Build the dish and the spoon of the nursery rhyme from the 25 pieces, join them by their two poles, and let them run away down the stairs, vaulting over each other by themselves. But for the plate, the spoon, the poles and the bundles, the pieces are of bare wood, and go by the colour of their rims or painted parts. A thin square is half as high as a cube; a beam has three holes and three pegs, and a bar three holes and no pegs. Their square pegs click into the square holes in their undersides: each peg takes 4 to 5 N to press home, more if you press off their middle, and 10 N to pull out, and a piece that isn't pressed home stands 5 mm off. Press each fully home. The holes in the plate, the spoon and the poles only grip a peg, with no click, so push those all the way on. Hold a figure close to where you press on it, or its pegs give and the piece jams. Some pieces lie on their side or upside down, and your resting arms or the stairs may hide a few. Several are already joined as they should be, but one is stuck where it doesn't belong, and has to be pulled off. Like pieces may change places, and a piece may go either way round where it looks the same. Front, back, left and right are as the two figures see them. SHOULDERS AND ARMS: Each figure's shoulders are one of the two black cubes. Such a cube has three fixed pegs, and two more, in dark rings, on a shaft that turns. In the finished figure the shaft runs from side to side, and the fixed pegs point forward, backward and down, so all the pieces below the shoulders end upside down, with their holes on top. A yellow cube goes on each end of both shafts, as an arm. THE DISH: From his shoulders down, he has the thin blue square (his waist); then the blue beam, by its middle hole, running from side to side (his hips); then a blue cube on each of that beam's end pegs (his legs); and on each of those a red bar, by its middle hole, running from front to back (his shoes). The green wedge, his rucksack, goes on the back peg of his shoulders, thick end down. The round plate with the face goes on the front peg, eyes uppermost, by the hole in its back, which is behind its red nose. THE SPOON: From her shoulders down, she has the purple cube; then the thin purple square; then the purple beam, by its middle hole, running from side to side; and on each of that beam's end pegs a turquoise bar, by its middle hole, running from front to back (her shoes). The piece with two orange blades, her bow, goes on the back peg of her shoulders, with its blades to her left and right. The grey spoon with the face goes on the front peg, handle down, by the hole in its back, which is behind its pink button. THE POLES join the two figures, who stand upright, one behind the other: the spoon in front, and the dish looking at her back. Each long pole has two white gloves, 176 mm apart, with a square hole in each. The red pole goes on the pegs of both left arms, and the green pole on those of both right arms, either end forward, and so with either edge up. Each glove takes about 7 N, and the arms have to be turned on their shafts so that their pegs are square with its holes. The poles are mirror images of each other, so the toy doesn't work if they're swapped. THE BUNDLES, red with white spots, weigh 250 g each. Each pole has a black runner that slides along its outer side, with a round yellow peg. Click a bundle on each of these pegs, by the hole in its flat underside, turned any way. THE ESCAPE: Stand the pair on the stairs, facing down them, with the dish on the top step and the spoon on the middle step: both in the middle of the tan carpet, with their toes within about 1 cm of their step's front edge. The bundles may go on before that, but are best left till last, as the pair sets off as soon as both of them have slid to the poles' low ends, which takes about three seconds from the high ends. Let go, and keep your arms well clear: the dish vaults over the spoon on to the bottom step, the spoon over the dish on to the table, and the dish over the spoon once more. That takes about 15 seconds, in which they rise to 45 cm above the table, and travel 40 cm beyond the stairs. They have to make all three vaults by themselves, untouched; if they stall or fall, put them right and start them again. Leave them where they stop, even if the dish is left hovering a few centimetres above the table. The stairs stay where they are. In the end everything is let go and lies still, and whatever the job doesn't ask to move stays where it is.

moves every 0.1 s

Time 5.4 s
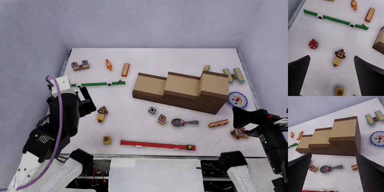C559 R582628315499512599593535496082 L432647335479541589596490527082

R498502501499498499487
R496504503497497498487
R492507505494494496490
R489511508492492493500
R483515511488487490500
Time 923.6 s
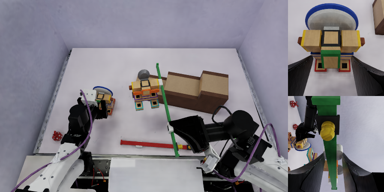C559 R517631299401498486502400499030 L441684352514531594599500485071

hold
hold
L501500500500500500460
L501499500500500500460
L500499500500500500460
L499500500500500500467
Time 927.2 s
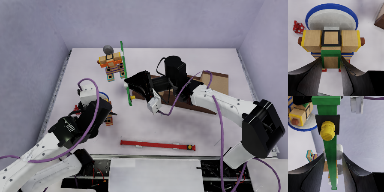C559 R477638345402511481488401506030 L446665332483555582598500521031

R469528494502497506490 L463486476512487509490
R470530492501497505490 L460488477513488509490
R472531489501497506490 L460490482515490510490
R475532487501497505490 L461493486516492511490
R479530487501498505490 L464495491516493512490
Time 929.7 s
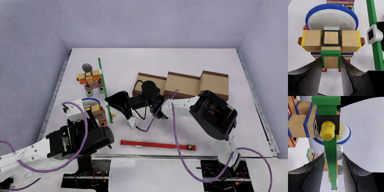C559 R455661337404501472499400501030 L439662323478539589596492527031

R501502498 L488492505508499512490
R502503498 L488492505508499512490
R502502498 L487492505508498512490
R502503498 L487492505508498512490
R502503498 L487492505507498512490
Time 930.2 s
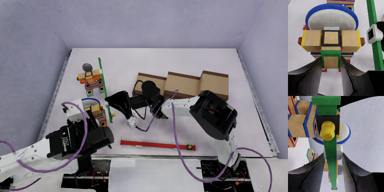C559 R455661338404501472499400501030 L439662323479539589596491527031

R502503497 L486492505507498513490
R502503497 L486492505507499513490
R502503497 L487492505507499513490
R502503498 L487492505507499513490
R502503497 L488492505507499512490
R502503498 L488492505507498512490
R501502497 L488492505507498512490
R501502498 L488492505507498512490
R501502497 L487492505507498513490
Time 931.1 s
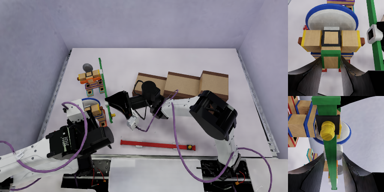C559 R455661338404501472499400501030 L439662323478539589596492527031

R501502497 L487492505507498513490
R502502498 L487492505507498512490
R502502498 L488492504507499511490
R502502498 L488492504507499510490
R502502498 L488492504507499510490
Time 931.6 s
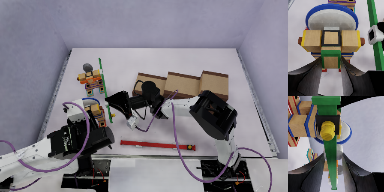C559 R455661338404501472499400501030 L439662323477538590596494527031

R502502498 L489493504507499510490
R501502498 L489493504507499510490
L489493504507499510490
R500498499 L488493504507498510490
R500497499 L488493504506498510490
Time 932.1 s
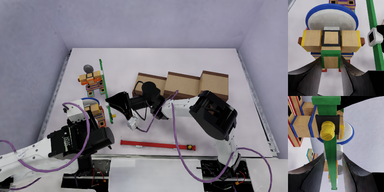C559 R456662337404502473498400502030 L438662323477537590596495527031

R500497499 L489493504506499509490
R500497499 L491494504506499508490
R500498499 L492494504506499508490
R500497499 L492493504506499507490
R500498499 L492493504505499507490
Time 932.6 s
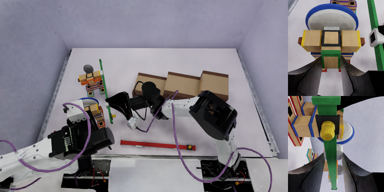C559 R455662337404502473498400502030 L438662323476536590596496527031

R500498499 L492493504505499507490
R500498499 L492493504505499507490
R500498499 L493493504505499507490
R500497499 L493493504506499506490
R501498500 L493493504506499506490
R501498500 L493493504506499506490
R501498500 L493493504506499506490
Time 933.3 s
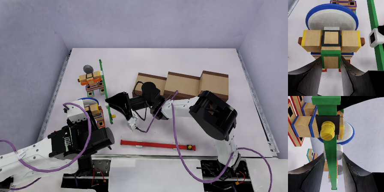C559 R455662337404502472498400502030 L438662323476536590596497527031

R501497500 L493493504506499506490
R501497500 L493494504505499506490
R501497500 L494495503504499505490
R501497500 L494495503504499505490
R500497500 L495495503504499504490
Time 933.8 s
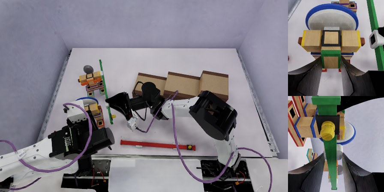C559 R455662337404502472497400502030 L438662324476535591596498527031

R500497500 L495495503504499504490
R500496501 L495495503504499504490
R500496500 L495495503504499504490
R500496500 L495495503504499504490
R500496500 L495495502504499504490
R500496500 L496497502503500503490
R500496501 L497498501
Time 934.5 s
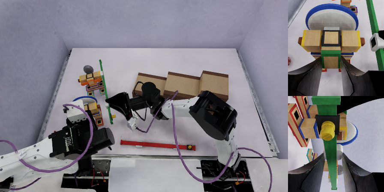C559 R455662337404502472497400502030 L437661324474531591596499527031

R500496501
R500497501
R500497500
R500496500
R500497500
R500497501
R500496500
R500496500
R500496500
R500497501
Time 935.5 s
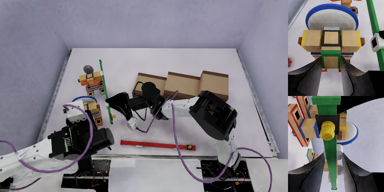C559 R455662337404502472497400502030 L436660324474530592596500527031

R500496501
R500497500
R500497500 L501501501
R500497500 L502501501499500499490
R500497501 L503503503498500498490
R500497501 L504504504497501498490
R500497501 L506507505496502497490
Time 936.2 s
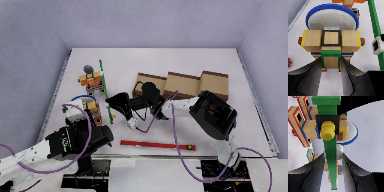C559 R455662337404502472497400503030 L435660326472529591596499529031

R500497500 L510509504495504496490
R500497500 L514510504494505496490
R500497500 L515509503494506495490
R500497500 L516508502494505496490
R500497500 L517506502495505495490
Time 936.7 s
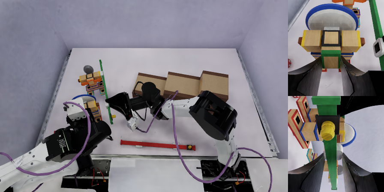C559 R455662337404502472497400503030 L435661327472531591596500529031

R500497500 L517506501495505496490
R500497501 L518506501496505496490
R500497500 L517505501496504495490
R500497501 L517505501496504495490
R500497500 L515504501497503494490
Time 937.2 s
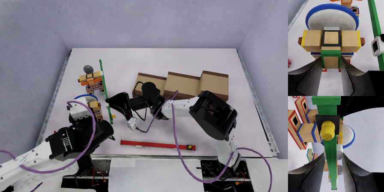C559 R455662337404502472497400503030 L437662327472531591596502529031

R500497500 L515503500497503494490
R500497500 L514502500497503493490
R500497501 L514502500497503493490
R500497500 L512502500497503494490
R500497500 L512501500497503494490
R500497500 L512501500497503494490
R500497501 L512501500497503494490
R500497501 L512501500497503494490
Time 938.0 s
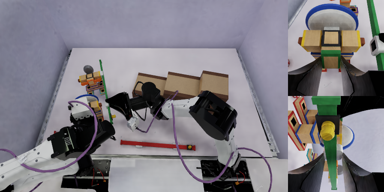C559 R455662337404502472497400502030 L438662328472532591596502529031

R500497500 L512501500497503494490
R500497500 L511501500498503494490
R500498500 L509499500499502494490
R500498501 L506497500500502495490
L505497500500501496490
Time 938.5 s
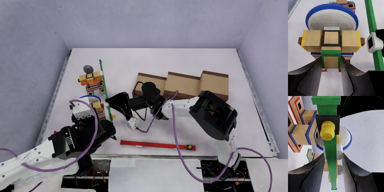C559 R455662337404502472498400502030 L440664327475535590596500527031

R500498500 L504497500500501497490
R500498500 L503496500
L503497500
L503497500
L502497500
L503497500
L503497500
L502497500
L502497500
L502497500
L502497500
L503494499
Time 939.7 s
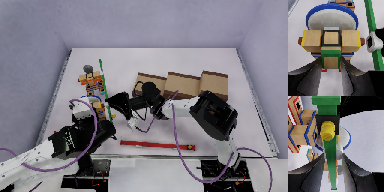C559 R455662337404502472498400502030 L440663327475535590596499527031

L504491498
L504492498
L501497498
L498501498
L498500499
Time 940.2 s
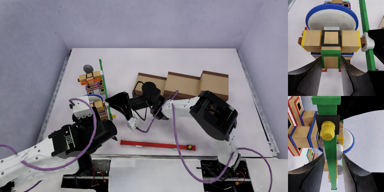C559 R456662337404501472498400502030 L442662327477536591597496526031

L497500499
L497499499
L497499499
L497499499
L497499499
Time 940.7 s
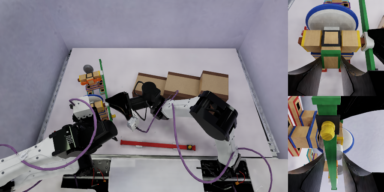C559 R456662337404501472498400502030 L442662327477536590597496526031

L496499500
L496498500
L496498500
L497498499
L497498499
L497498500
L496498500
L496498500
L497498500
L497498499
L497498499
L496498500
L493499499
L490499498
L489499497
L490500497
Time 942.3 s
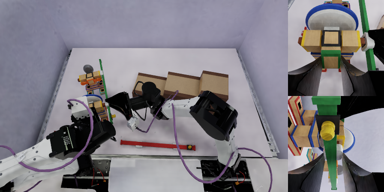C559 R456662337404501472498400502030 L442661327479536591597494525031

L491502498500499503490
L493503498499499504490
L493504498499499504490
L494504499499499504490
L495504499499499504490
L496503499499499504490
L497503500499499504490
L497503500499500504490
L498503500499500504490
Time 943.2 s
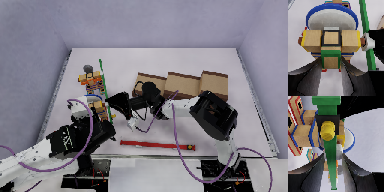C559 R456662337404501472498400502030 L442661327478536591597495525031

L498502500
L499502500
L499502500
L498502500
L497501500
L497501500
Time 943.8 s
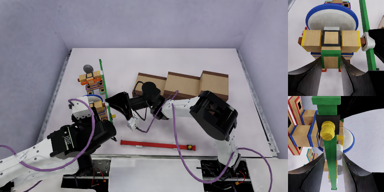C559 R456661337404501472498400502030 L442661327478536591597496525031

L498501500
L498501500
L498501500
L498501500
L498501500
L498501500
L498501500
L498501500
L498501500
L498501500
L498501500
hold
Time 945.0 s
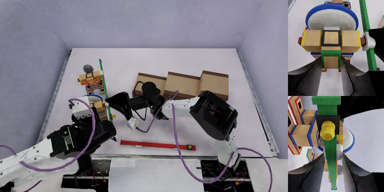C559 R455661337404501472498400502030 L442661327478536591597497525031

hold
L498501500
L498501501
L499501501
hold
hold
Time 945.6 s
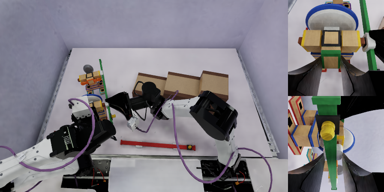C559 R455661337404501472498400502030 L441661327478536591597497525031

L500502500
L500502500
L500502500
hold
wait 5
L502501502
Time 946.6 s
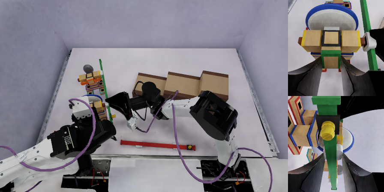C559 R455661337404501472498400502030 L441662327477536591597498525031

L505501503
L507502504
L505500503
L503499501
L502498501
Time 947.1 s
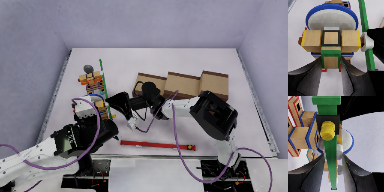C559 R455662337404502473498400502030 L443662328477535591597499525031

L502498501
L501498501
L502498501
L502498501
L502498501
L502498501
L502498500
L502498500
L502498500
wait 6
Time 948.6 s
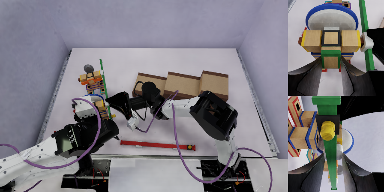C559 R455662337404502473498400502030 L443662328476535591597498526031

hold
L502499501
L504500502
R498501494500498500490 L516499504501503494490
R496501488500496499490 L527497506501506487490
R494502483500494499490 L536495507502510482490
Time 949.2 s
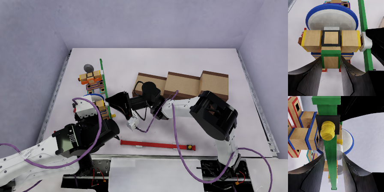C559 R455661337404501473498400502030 L443662328477535591597499525031

R492502478500493499490 L545493508502514476490
R492503476500492499490 L547493508502514474490
R492504475499492499490 L548494508502514474490
R492506476498493498490 L548495508502512475490
R492507476498493497490 L548496508502511475490
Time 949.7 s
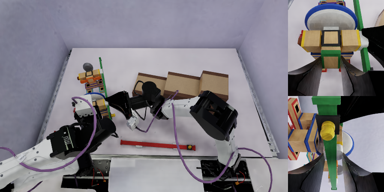C559 R455660337404500473500400501030 L444660329481535592598498521031

R494507480498494497490 L538499506501507479490
R495507484498495497490 L530501505501503483490
R496507487498496497490 L524502504501501486490
R496507488498496497490 L523503504501500486490
R497506490498496498490 L519503502500500488490
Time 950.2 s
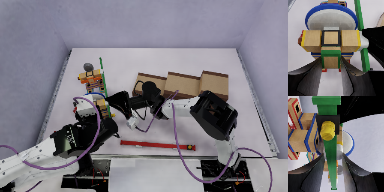C559 R455661338404501474499400501030 L444661329479534592597499523031

R498504491499497498490 L515502501500500490490
R498504493499497499490 L512502500499501492490
R499503494 L509502500499500494490
R500503496499498499490 L506502499499500496490
R500503498499499499490 L503503499499499498490
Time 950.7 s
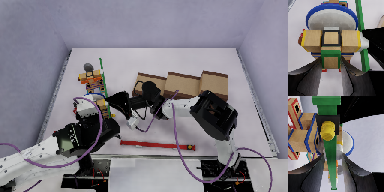C559 R455661338404501473498400501030 L444661329477534591597498525031

R501503499 L501503499499499500490
R500503499 L501503499
R500502499 L501502499
R500502499 L501502499
R500502499 L501502499
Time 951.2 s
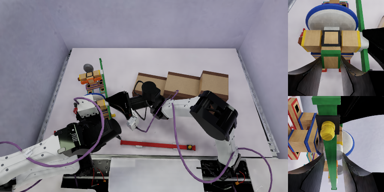C559 R455661337404501473498400502030 L445662329476535591597498526031

R500502499 L501502499
L500502499
L500502500
L500502500
L501502500
L501502500
L501502500
L500502500
L500502500
L501502500
L501502500
L501502500499500499515
L500502500499500500515
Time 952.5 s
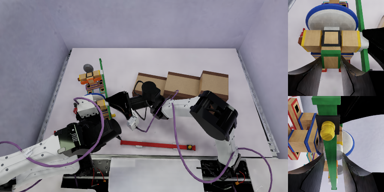C559 R455661337404502473498400502030 L445661329476535591596498526037

L500502500499500500515
L501502499
R500498502 L500503499
R500497503502502502490 L500503499
R500497502502502502490 L499504499
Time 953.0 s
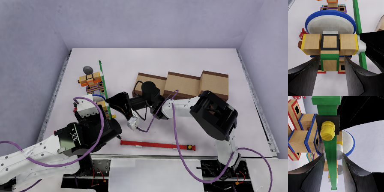C559 R455662337404503471496400504030 L445661329476535591596497526045

R500497502502502502490 L499504499
R500497503502502502490 L499504499
R500497503502502502490 L499504499
R500497503502502502490 L499504499
R500497503502502502490 L499504499
R500497502502502502490 L499504499
R500497502 L499504499
R500497501 L499504499
R503496506503503501490 L499504499
R505495510504505501490 L499504499
R511492519506509501490 L499504499
R516489527508513500490 L500504499
R526483532510516499490 L500504499
R535475536511519499490 L500504499
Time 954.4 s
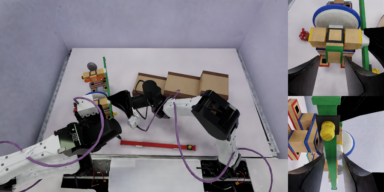C559 R458663342402506479494400500030 L445661329476535591596497526045

R536470532512517499490 L499504499
R536461522512515500490 L499504499
R536459511512511500490 L499504499
R536464502510509499490 L499504499
R536466493508506499490 L499504499
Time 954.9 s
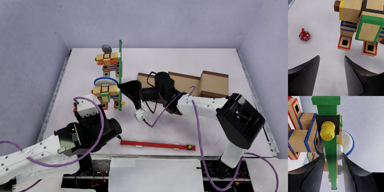C559 R470649348400507496493401489030 L445661329476535591596497526045

R535468489506505499490 L500504499
R534472486505504499490 L500504499
R534473483504503499490 L500504499
R534474480503502499490 L499504499
R533477480502501499490 L499504499
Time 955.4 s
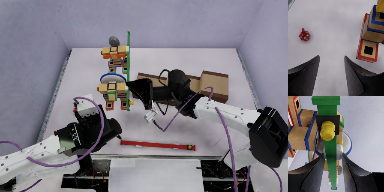C559 R481635341400506498494401484030 L445661329476535591596497526045

R534480477502500499490 L499504499
R534483476 L500504499
R533487474500498499490 L500504499
R534489471499497499490 L501504498499501500500
R534491470498496499490 L502504497499501499500
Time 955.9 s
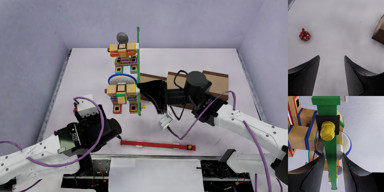C559 R492624331400504497497402481030 L445661329476535591596497526045

R533494470497496498490 L502504497
R533498470496496498490 L504504495499501497500
R533501469495496498490 L505504494498500497500
R532505470494496497490 L506503493498500496500
R532509470492496496490 L508501491498500495500
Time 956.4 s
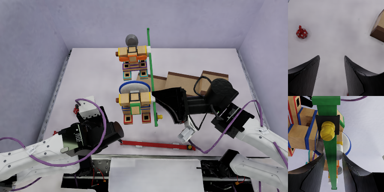C559 R504617318400500492501402480030 L447663327478536591597496525045

R532511470491496496490 L510498490498500492500
R530515472490496496490 L511496489499501491500
R530519472488496495490 L512496487498500491500
R529522471487495494490 L512497485497501491500
R527524473486495494490 L512497485496501491500
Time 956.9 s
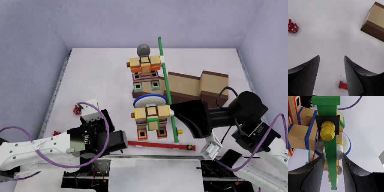C559 R517614304401498488504401484030 L454662323485538591597488521045

R525526474486495493490 L516498478493503490500
R522528475485495493490 L521499472490504489500
R513526485487496493490 L516499476491503492500
R507528492487497493490 L514503474488503494500
R502528499488499492490 L509506473486503495500
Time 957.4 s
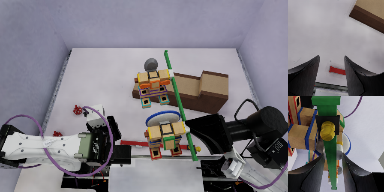C559 R526615293402497481506401489030 L463663315497547588597482514045

R501527501489500493490 L509505473486504495500
R500523503491501494490 L508504474484504494500
R498520505492501495490 L505504477483504495500
R497519507493501495490 L504503479483503495500
R496518508493501495490 L506499481483504491500
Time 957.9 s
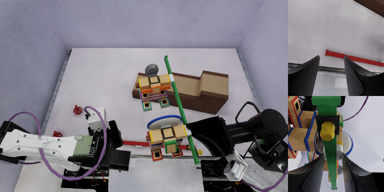C559 R527617292402497480504400492030 L466665307505560580597477512045

R496518508494501495490 L507496484483505488500
R496518508494502495490 L507495487485504489500
R496517509494502495490 L506492491487504489500
R496517509494502495490 L507491493489504490500
R497517509494502495490 L507490495491504488500
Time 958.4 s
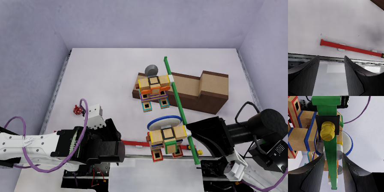C559 R527617292402498480504400493030 L467663305514570570593467513045

R496516509494502495490 L507489495491504488500
R496516509494502496490 L507491495493504490500
R496516508495502496490 L506493495495503493500
R496515508495502496490 L507494495497503496500
R496515509495502496490 L506495496497503497500
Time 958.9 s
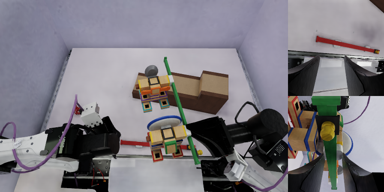C559 R527617292402498480504400494030 L467662305521572566591460514045

R497515509495502496490 L506495496498502498500
R497515510495502496490 L506495496498502497500
R496515508495502496490 L505495497498502497500
R496515508495502496490 L504495497498501497500
R496515508495502496490 L504495497498501497500
